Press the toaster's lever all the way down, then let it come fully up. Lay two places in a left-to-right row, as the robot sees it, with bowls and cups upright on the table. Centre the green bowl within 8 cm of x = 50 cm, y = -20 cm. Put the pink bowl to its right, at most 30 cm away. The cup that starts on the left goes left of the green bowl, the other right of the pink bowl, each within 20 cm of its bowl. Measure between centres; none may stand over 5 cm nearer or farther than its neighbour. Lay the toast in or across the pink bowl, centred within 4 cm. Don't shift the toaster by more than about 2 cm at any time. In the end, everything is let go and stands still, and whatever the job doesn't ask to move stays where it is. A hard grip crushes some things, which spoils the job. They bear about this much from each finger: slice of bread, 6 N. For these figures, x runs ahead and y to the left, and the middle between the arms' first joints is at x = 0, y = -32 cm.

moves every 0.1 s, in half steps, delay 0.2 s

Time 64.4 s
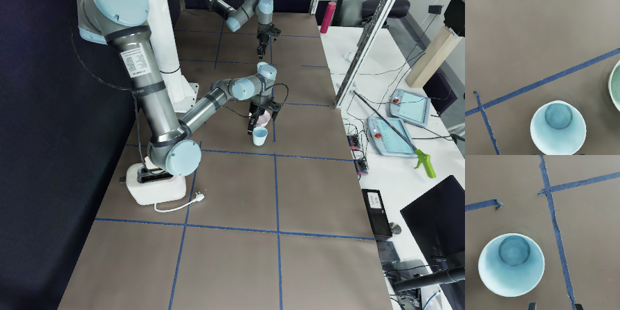C555 R519724437483597485471481406040 L546718591505599509458511410040

R302456367499474540500
R273434357502472546500
R332446398502480534500
R301424387503476542500
R276402382508474545500
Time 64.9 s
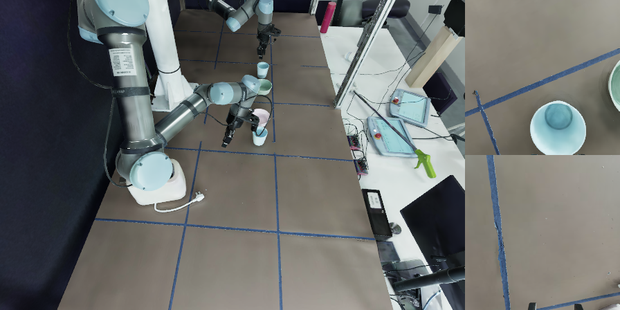C555 R487718414465591479491475404040 L546718590505599509458510410040

R317416406507480537500
R301398406509480541500
R304390415511482541500
R305384421511482541500
R325388435513486537500
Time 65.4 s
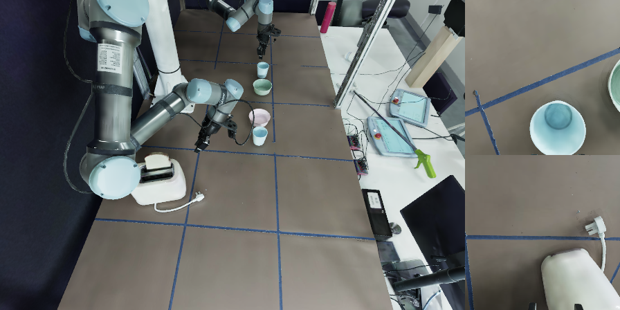C555 R458705399449583477508478403040 L546718590505599509458510410040

R365410452510490529500
R410438469506494519500
R447464482503496512500
R473482491501498506500
R485492496
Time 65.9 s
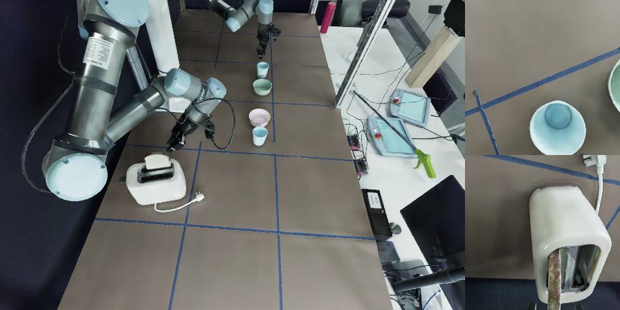C555 R435690390437575478517485403040 L546718590505599509458510410040

R492496497
R496498499
hold
hold
hold
